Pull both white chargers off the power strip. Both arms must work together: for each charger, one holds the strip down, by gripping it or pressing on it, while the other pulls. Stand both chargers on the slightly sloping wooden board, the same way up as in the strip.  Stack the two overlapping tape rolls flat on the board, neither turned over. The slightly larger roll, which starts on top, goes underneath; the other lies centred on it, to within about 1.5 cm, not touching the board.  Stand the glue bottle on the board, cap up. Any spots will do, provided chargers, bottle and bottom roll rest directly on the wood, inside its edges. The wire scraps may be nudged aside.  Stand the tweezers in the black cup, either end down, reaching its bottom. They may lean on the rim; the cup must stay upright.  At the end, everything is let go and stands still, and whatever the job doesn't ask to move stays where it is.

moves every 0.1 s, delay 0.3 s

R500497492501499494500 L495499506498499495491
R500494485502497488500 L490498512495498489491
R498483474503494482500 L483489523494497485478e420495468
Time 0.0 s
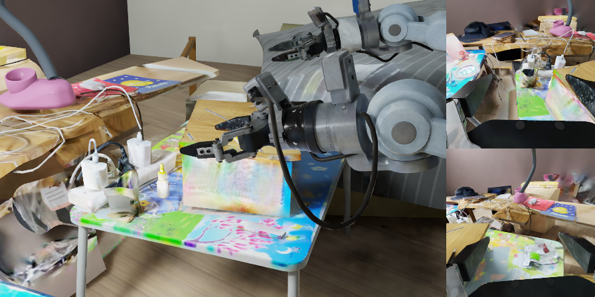C523 R530571554403524499499502600102e688558524 L494573430414526543545500590102e641566363

R497480468504493478500 L478486529492496481483e357456417
R495474464505493477500e475394623 L477491531486497477472e328429425
R500483464507492475500e454358622 L477499531483496471481e323411461
R505491464506492470500e430343594 L476505523479495468474e331400489
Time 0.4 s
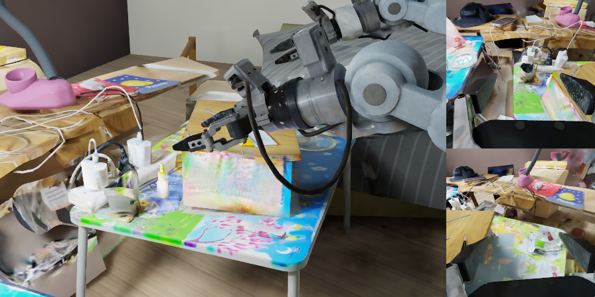C523 R531570547411545495496502600102e684551534 L490573435417541538540495591085e626566361

R510489474508493467500e416333563 L472505514476493467483e347394513
R513495490507497473500e435365539 L476503498478494475490e386408512
R519492501509500467500e426340525 L476497491481494481492e417424517
R522489509512501462500e414307503 L476492491485495488494e446445521
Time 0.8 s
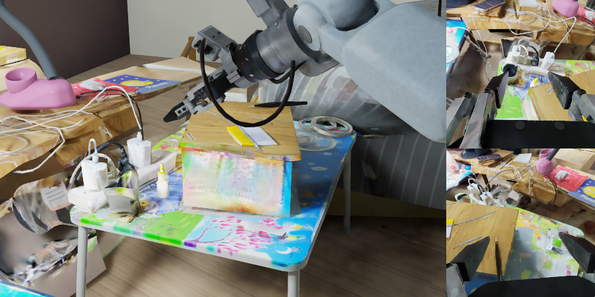C523 R526563529424563486483501599102e670519567 L486571451430561536539490592055e585550349

R524488518513503462500e417304489 L483491498494497497495
R525486533516505463500e423300474 L496499502
R524484556519508469500e445319472 L500502499e495488496
R520482575520512475500e468343472 Le495488496
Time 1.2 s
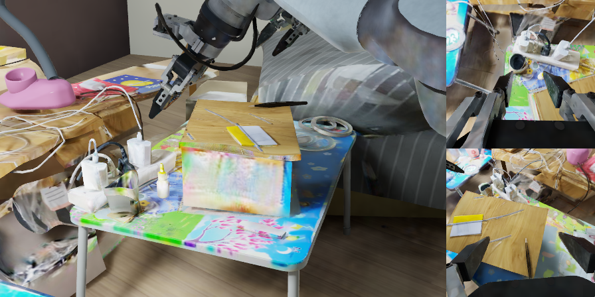C523 R525562510437573475471507595102e651500574 L479570451444581519532500595044e557527355

R515480586519514483500e488373474 L498499498
R509479579516513490500e502409479
R503482555510509496500e507449486
R499492522504504500500
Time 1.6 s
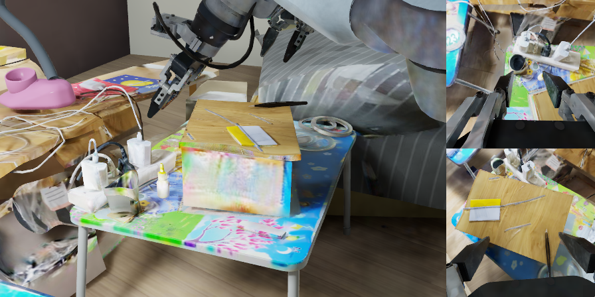C523 R529563505457587476468510594102e634473573 L479571451445581518531500595043e555524355

R501500502
hold
hold
hold
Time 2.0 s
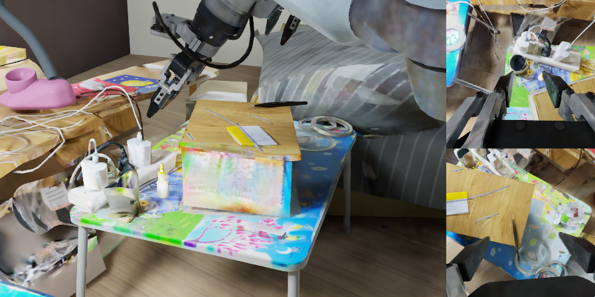C523 R531558522460591491478500597102e634453568 L478571451445581518531500595043e554524355

hold
L500506505498497494500
L500512511497495489500
L497517521497492483500e476482543
L495522521496488479500e473475554
L490521520494487478500
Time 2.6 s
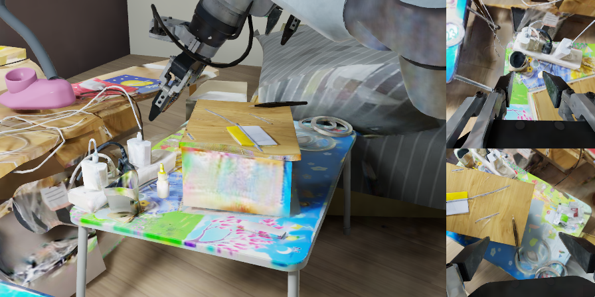C523 R531558522460591491478500597102e635453568 L479573453449585515529500596043e553523360

L492524520494487477500
L492533513495489483500
L493541505496492490500e496487539
L497541497497496495500e498490517
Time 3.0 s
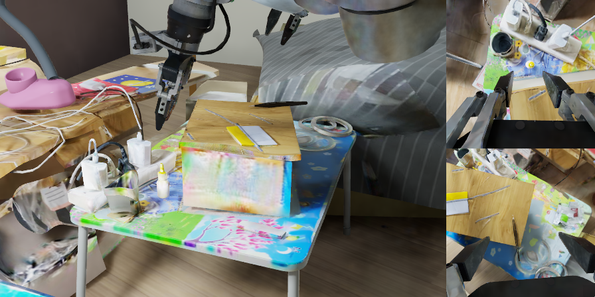C523 R531558522460591491478500598102e635453568 L480581463476597506515498599043e545517380

L496532493497498499500
L498516496
L502507499
L501501501
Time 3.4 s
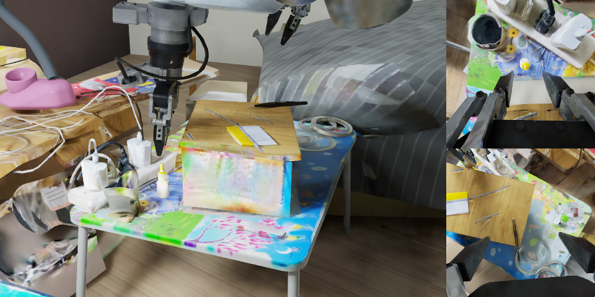C523 R531558522460591491478500598102e635453568 L478595467489599501507500600043e543513395

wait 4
L502510502
L502519502
L504527501
L503528499e500498505
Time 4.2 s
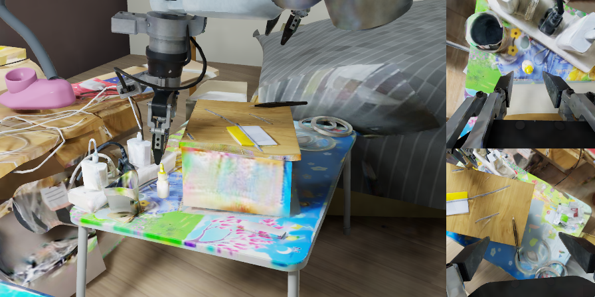C523 R531558522460591491478500598102e635453568 L478598466489599500506501600043e543513397

L502524499e498494504
L497517495
L498510497
L500508498
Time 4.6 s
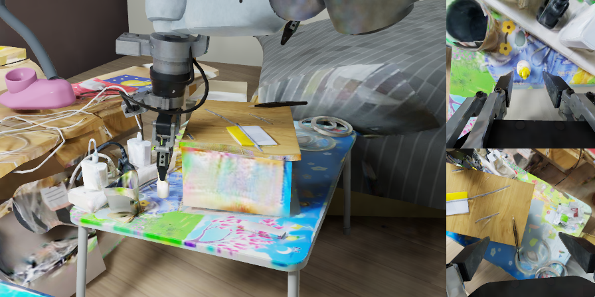C523 R531558522460591491478500598102e635453568 L479608468490599501506500600043e544515399

L501506499
L501503499e499496500
Le498495499
L498499498
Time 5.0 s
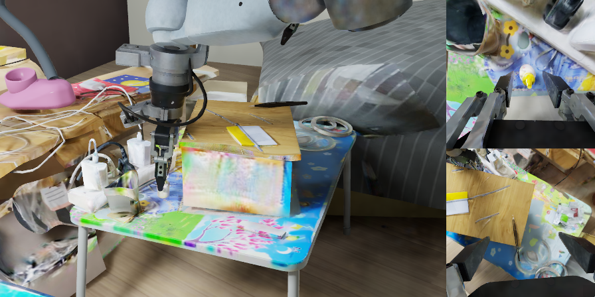C523 R531558522460591491478500598102e635453568 L479611467489599500506501600043e544514400

L498499499
hold
hold
hold
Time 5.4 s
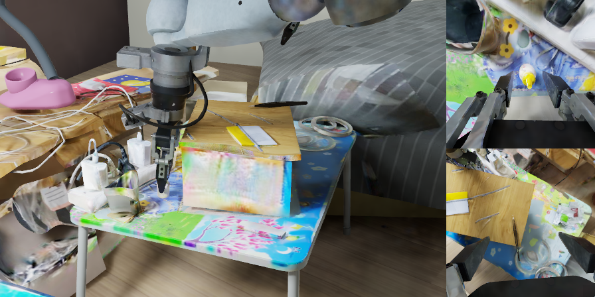C523 R531558522460591491478500598102e635453568 L479612467489599500506501600043e544513400

hold
L500500500500500500460
L500500500500500500460
L500500500500500500469
L500500500500500500482
L500500500500500500482
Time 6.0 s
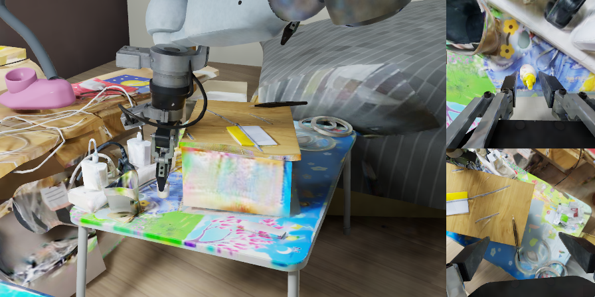C523 R531558522460591491478500598102e635453568 L479612467489599500506501600025e544513400

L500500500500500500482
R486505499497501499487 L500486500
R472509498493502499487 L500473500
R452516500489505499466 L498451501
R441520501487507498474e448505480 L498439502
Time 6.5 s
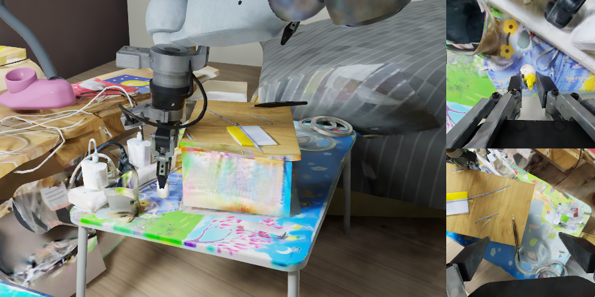C523 R530558521460591490478501597101e633453567 L479612467489599499506501600019e543513400

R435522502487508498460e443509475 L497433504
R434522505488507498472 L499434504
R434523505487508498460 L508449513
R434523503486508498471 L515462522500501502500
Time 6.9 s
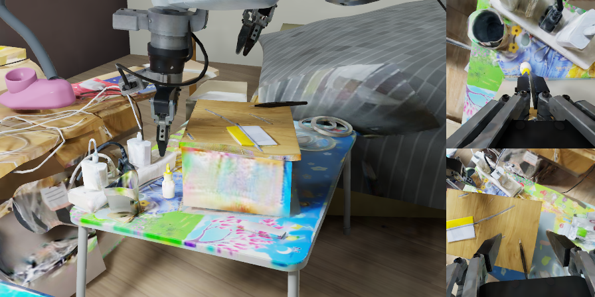C523 R512563518461589476483518597065e618456562 L479593466490599499506502600002e541506395

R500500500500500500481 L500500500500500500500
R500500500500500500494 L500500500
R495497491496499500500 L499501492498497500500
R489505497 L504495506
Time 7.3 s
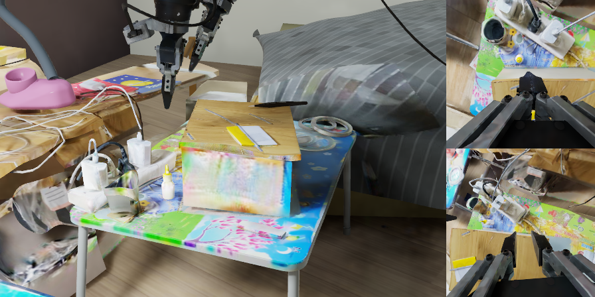C523 R490571518462586466492534594022e599466553 L482576471488599500507501600000e539499395

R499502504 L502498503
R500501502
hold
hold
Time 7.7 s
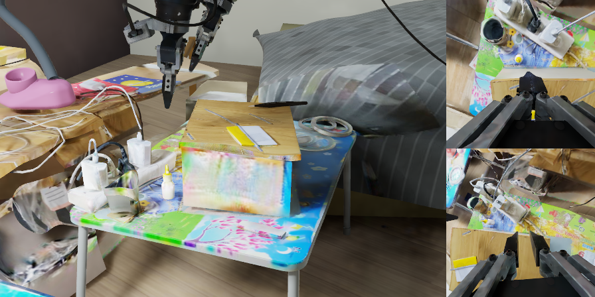C523 R489570516462585464491535593019e599466553 L482576470489599499505502600000e539499395

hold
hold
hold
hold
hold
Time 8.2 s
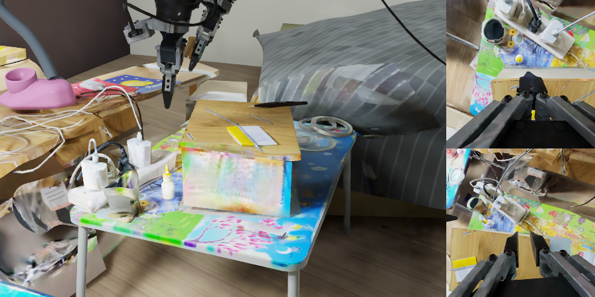C523 R489570516461585464491535593019e599466553 L482576470488599499505502600000e539499395

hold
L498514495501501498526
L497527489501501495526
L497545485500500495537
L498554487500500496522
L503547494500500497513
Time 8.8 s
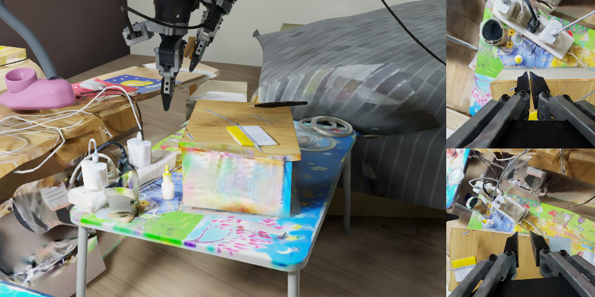C523 R489570516462585464491535593019e599466553 L481578469490599500507501600012e539500395

L504534497
L502516501
L502507501
hold
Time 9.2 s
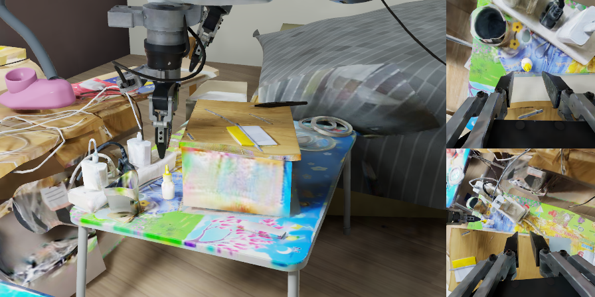C523 R489570516462585464491535593019e599466553 L480596465494600500506500600042e541507395

hold
L501500502
L501500501
hold
hold
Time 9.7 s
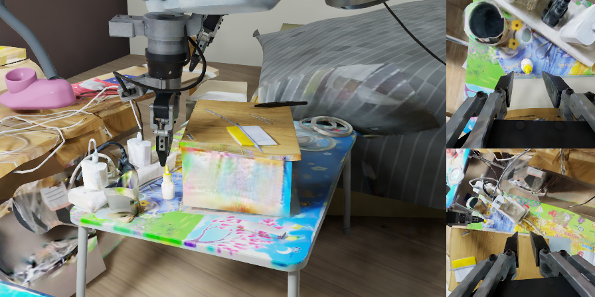C523 R489570516462585464491535593019e599466553 L480598465494600500506500600042e541508396

hold
L501510500
L502519500
L503527499
L502528499
L501523498
L500519497
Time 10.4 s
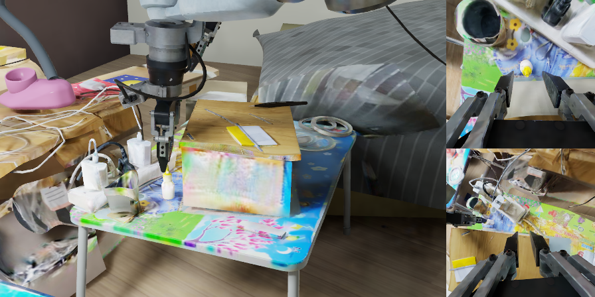C523 R489570516462585464491535593019e599466553 L481603466494600500506500600042e542509397

L500513498
L500509499
L500504500
hold
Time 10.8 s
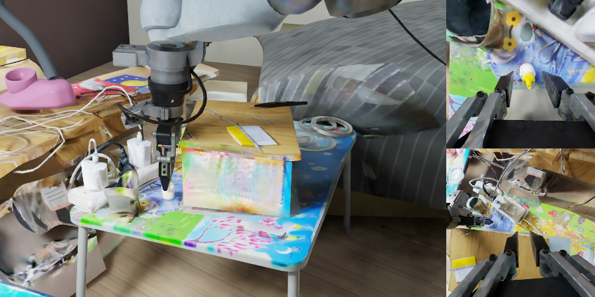C523 R489570516462585464491535593019e599466553 L481611465494600500506500600042e543511399

hold
hold
L499499500500500500460
L499500500500500500460
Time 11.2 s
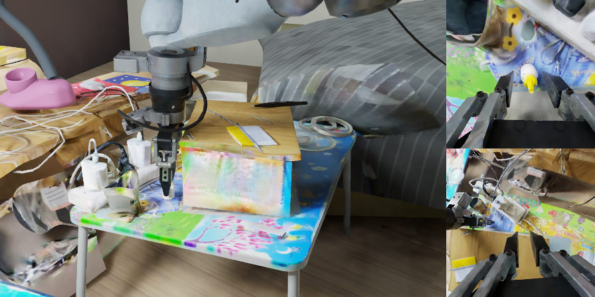C523 R489570516462585464491535593019e599466553 L481613465495600500506500600042e543511400

L499500500500500500470
L500500500500500500481
L500500500500501500482
L500500501500501500482
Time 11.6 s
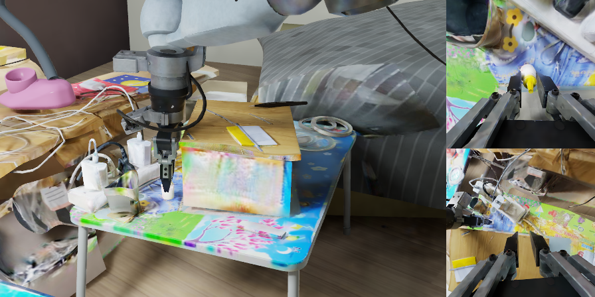C523 R489570516462585464491535593019e599466553 L481613465495600500506500600020e543510400

Le501503499
Le502506499
Le502506498
Le502506498
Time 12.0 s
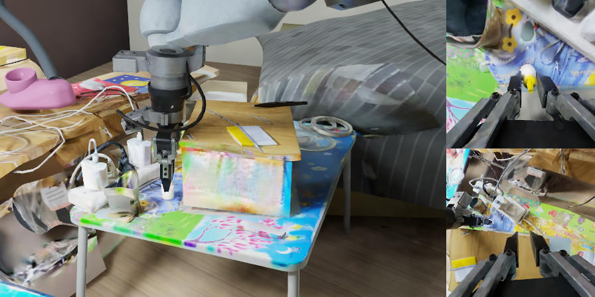C523 R489570516462585464491535593019e599466553 L481613465495600500507500600019e542509401

R487504502497502499482 L499486500
R474508503494504499482 L498472500
R463520499493505499489 L496453501
R459530496494505499500e457528455 L496445501e495487484
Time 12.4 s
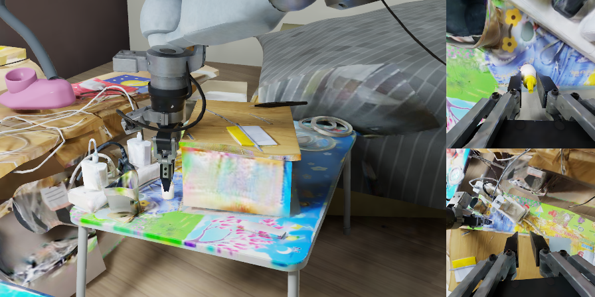C523 R489571516462585464491536593015e598467552 L481612465495600500507501600019e542508400

R469545486498503499500 L497436502e496486485
R479553481 L500432505
R488551474 L504440512501501501490
R490546472 L508452519500502502490
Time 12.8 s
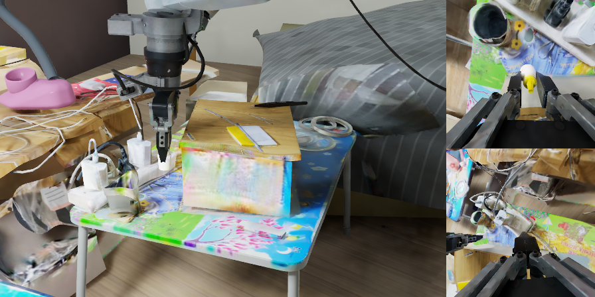C523 R475579513461581457497545589000e586476541 L480595464495600498507502600019e540503396

R491531481 L524480537499505503490
R493522487 L534498551498507503490
R494511493 L539510551498508502490
R496507494 L533513542498506502490
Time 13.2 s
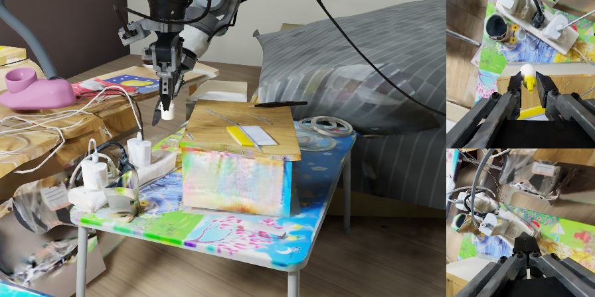C523 R470598503461582458497544590000e578491529 L483574469493600499508502600019e539496396

R498503497 L517519521498503501490
L508523509
L500520497
R499498499 L500514497
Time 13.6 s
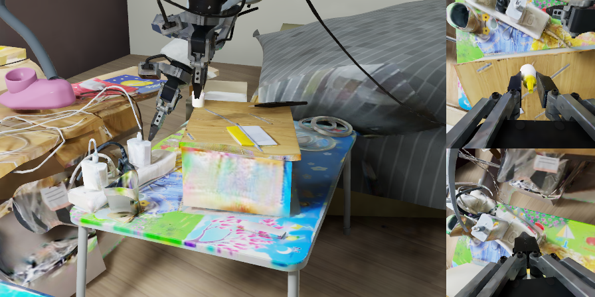C523 R469603500461582459497544590000e577496525 L496577488490599497517504598019e541497406

L501506500
L501503499
hold
hold
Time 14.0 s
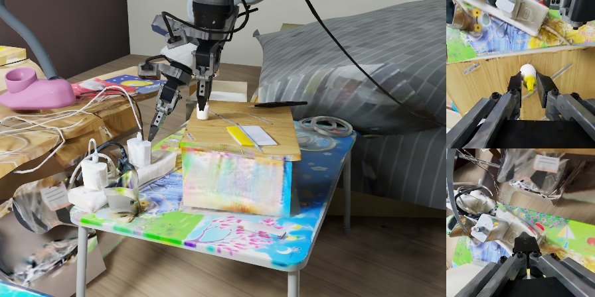C523 R469603500461582459498544590000e577497525 L496583488490599497517505598019e542499409

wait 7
L500500500500500500527
L500500500500500500527
L500500500500500500523
L500500500500500500507
hold
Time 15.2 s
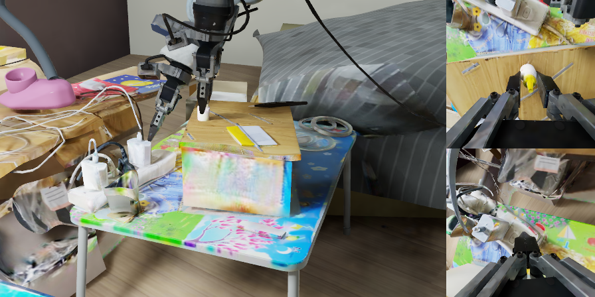C523 R468603500461582458498544590000e577497525 L497583488490599497517505598030e542500409

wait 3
L496486499
L493473498
L481468499503504505500
L474472498505508510500
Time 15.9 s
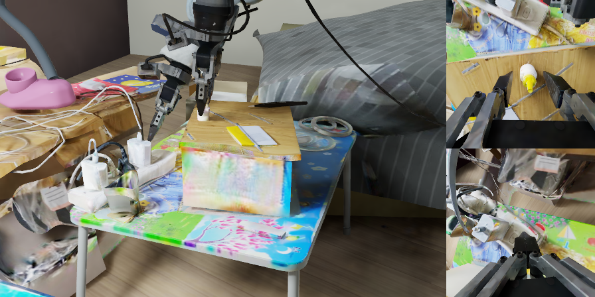C523 R468603500461582458498544590000e577497525 L497583488490599496517505598045e541499408

L471486496507512514500
L471495499508515516500
L473502497508516516500e496494461
L474505498508517516500e497492462
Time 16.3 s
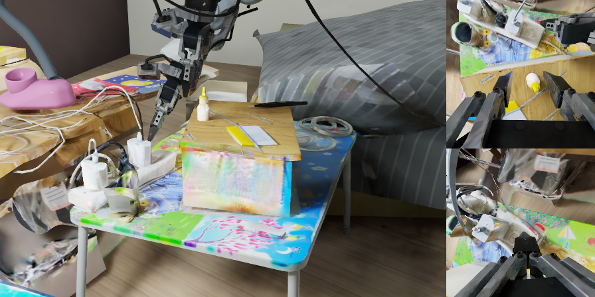C523 R468603500461582458498544590000e577497525 L488573487480598502524503597045e540495402

L474513496505513514500
L478522497504509510500
L483538501502505504500
L483548499e501509517
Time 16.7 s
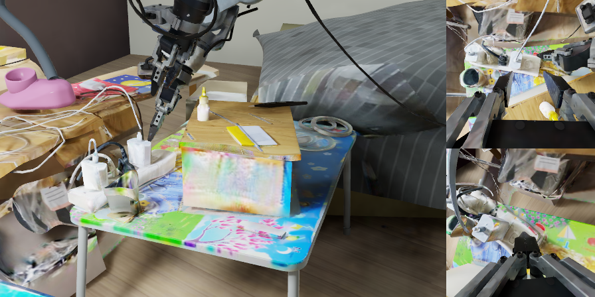C523 R468603500461582458498544590000e577497525 L475573486460589520544500590045e538494389

L485541500e501504521
L487528498
L491512498
L498505499
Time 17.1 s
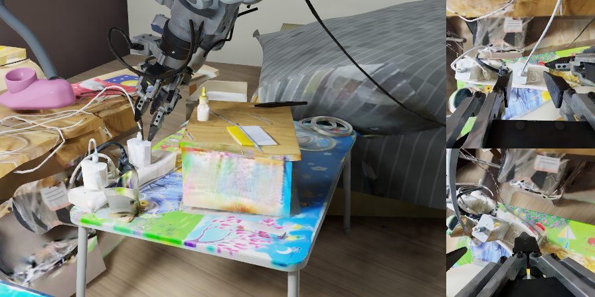C523 R468603500461582458498544590000e577497525 L468588487456586526550500586045e539498388

hold
hold
hold
hold
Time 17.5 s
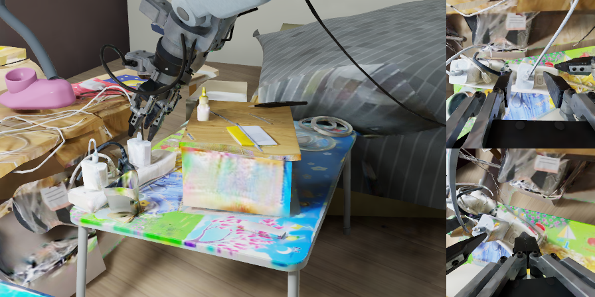C523 R468603500461582458498544590000e577497524 L465593487456586525550501587045e539499392

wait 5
R501507493 L499502498500502500500
R501513486 L498505495500504500500
R503518482 L497515492
R504518485 L497522493e500501505
R503514493 L501524497e501501509
R504512498 L501519498
R504511501 L499512497
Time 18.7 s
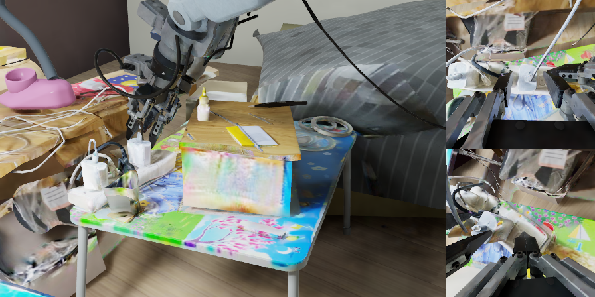C523 R469607495461582458497544590000e576499523 L464596486457586527553500585045e539500391

R506513501 L500511497
R507512501 L501506499
R508512501 L501503499
R508512501 L501502499
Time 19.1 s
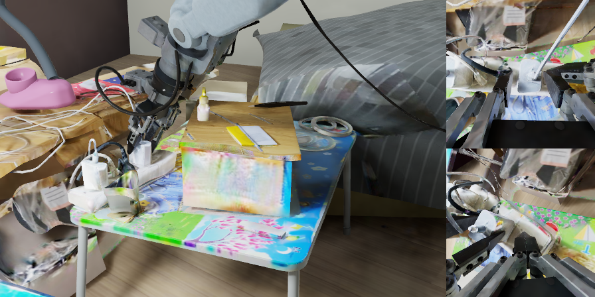C523 R468609494459581458497545589000e576501522 L464602486457586527553500585045e539501394

R508512500 L501502499
R508512501 L501502499
R508512501 L501502499
R509512501
R509512501
R509512500
R509512500
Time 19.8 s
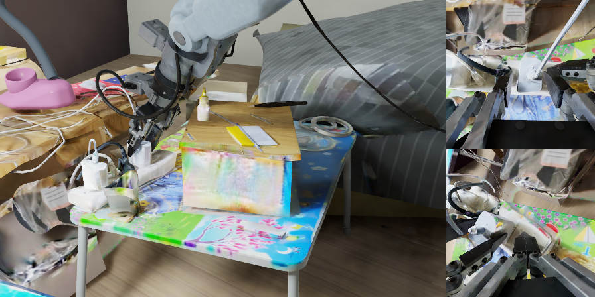C523 R468609494459581458497545589000e576501522 L465603486457586526553500585045e540501394

R509512500
R509512501
R509512501
R509512500 L500500500500500500460
R509512500 L500500500500500500460
R509512501 L500500500500500500466
R509512501 L500500499500500500475
R509512501 L499500499500500500475
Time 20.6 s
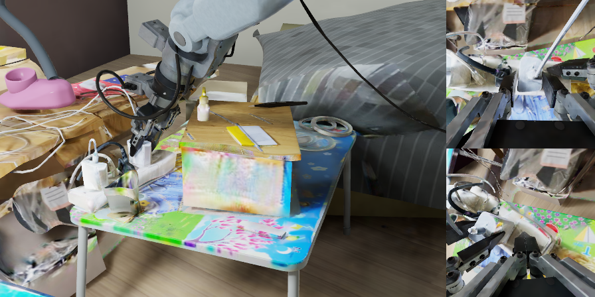C523 R468609494459581458497545589000e576501522 L465603486457586526553500585030e540501394

R509512501 L500500500500500500475
R509512501 L500498500
R509512500 L500496500
R509512501 L500493500
R509512501 L499489500
R509512501 L498480501e497483498
R509512502 L497472503e496478497
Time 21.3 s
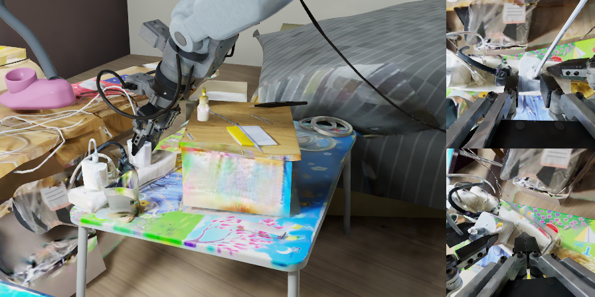C523 R468609494459581458497545589000e576501522 L465603485457586526553501585026e540501394

R508512503 L494474505
R508512503 L495486503
R508512503
R509512503
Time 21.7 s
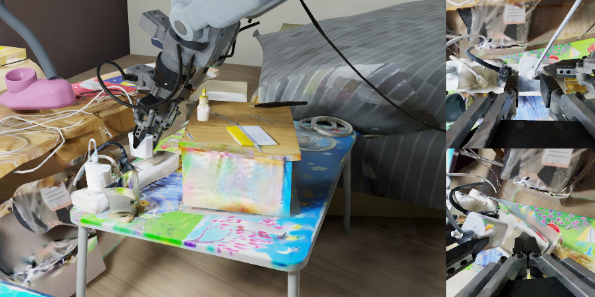C523 R468609493459581457497546589000e576501522 L465597485457587526553501585026e539497393

R509512503
R509512503
R509512503
R509512503
R509512503
R509512503
R509512503
R509512503
R509512503
R509512503 L503487498
R509512503 L505473495
R505500501 L508453494
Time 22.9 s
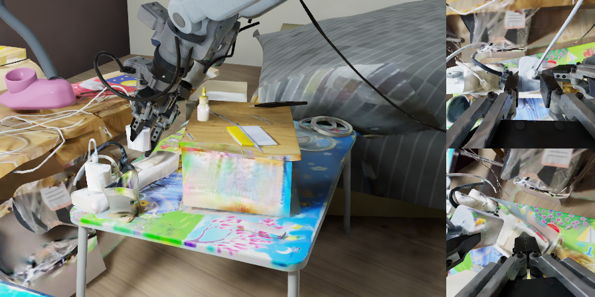C523 R468609493459580457497546589000e576501521 L465596485457586526553501585026e538495392

R501487499 L512442493
R499485477498500501500 L524449493
R494487458495500505500 L534462493500501502490e502471475
R501503457496499503500 L552483493498502503490e503480477
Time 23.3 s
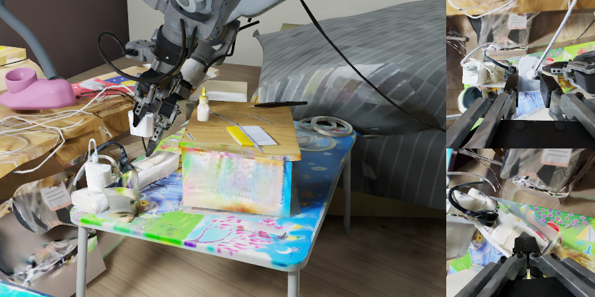C523 R469608493460582458497545589000e576500522 L468584482458587525552501585026e538489386

R503511470497499501500 L561493492497502504490
R503514487e503517499 L562503495499502502490
R504515497e504517502 L555511495499503501490
R503511501 L532517495
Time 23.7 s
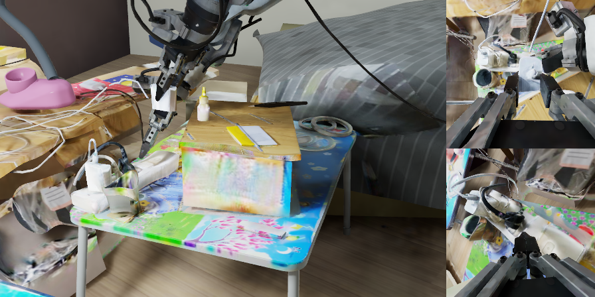C523 R467605481457578455495548588000e576498522 L481573477454586523551504586026e539480376

R503509502 L515522498
R503508502 L503518498
R504507502 L502514499e500513502
R504507502 L501507501e500510501
